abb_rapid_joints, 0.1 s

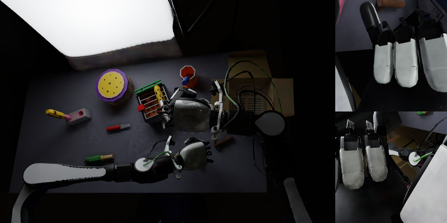R joints 4 -45 76 -96 70 -17, 472 -170 293, 18 42 -89, 9 -91 -41, 89, tips 35 131 69, 39 14 77, 22 73 5, 37 71 -9, 48 71 -25. L joints 20 -103 63 65 15 36, 338 -178 58, -27 -5 -96, 20 -98 0, 26, tips 44 -97 70, 44 -44 72, 22 -72 11, 34 -72 -3, 47 -70 -18. Camera 312 -245 867, 22 19 -96, 0 -98 -20
T_ROB_R: MoveAbsJ [3.9,-44.9,76.3,-96.3,70.1,-17.4], vmax, fine, tool0;
T_ROB_R: g_MoveTo 89.0;
T_ROB_R: Set_thumb [34.9,131.2,69.1];
T_ROB_R: Set_index [39.2,13.6,77.2];
T_ROB_R: Set_middle [22.1,73.4,4.7];
T_ROB_R: Set_ring [36.7,71.3,-9.1];
T_ROB_R: Set_little [48.2,70.6,-25.4];
T_ROB_L: MoveAbsJ [19.8,-103.0,63.2,64.7,15.1,36.0], vmax, fine, tool0;
T_ROB_L: g_MoveTo 26.4;
T_ROB_L: Set_thumb [44.5,-97.0,69.8];
T_ROB_L: Set_index [44.2,-44.1,72.5];
T_ROB_L: Set_middle [22.0,-72.3,10.9];
T_ROB_L: Set_ring [34.4,-71.7,-3.3];
T_ROB_L: Set_little [47.1,-70.2,-18.1];

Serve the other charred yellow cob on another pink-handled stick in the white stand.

T_ROB_R: g_MoveTo 93.0;
T_ROB_R: Set_thumb [35.0,130.8,69.1];
T_ROB_R: Set_index [39.3,13.9,77.2];
T_ROB_L: MoveAbsJ [19.6,-107.4,65.3,67.0,16.7,31.9], vmax, fine, tool0;
T_ROB_L: g_MoveTo 32.2;
T_ROB_L: Set_thumb [44.5,-96.5,69.7];
T_ROB_L: Set_index [44.2,-44.3,72.4];
